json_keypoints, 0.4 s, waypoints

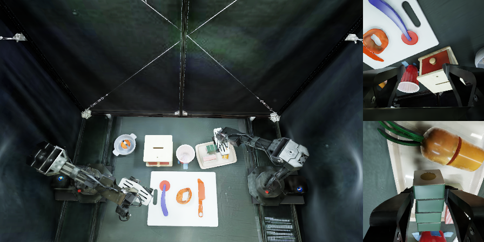R 203 -209 46, 0 2 -100, -97 -23 0, 37. L -39 160 200, 31 -20 -93, 50 87 -2, 59. Camera -207 5 1233, 44 -1 -90, 1 -100 1
{"right": {"points": [203.7, -211.2, 165.5, 231.2, -202.4, 45.6, 175.4, -215.4, 45.5]}, "left": {"points": [-76.2, 184.2, 311.2, -19.6, 194.2, 198.6, -59.0, 125.6, 200.6]}}

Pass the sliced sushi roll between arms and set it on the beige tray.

{"right": {"points": [204.1, -215.4, 135.9, 237.3, -206.6, 15.6, 168.4, -222.1, 16.2]}, "left": {"points": [-77.3, 184.8, 306.4, -19.8, 197.3, 194.5, -59.5, 128.1, 194.8]}}
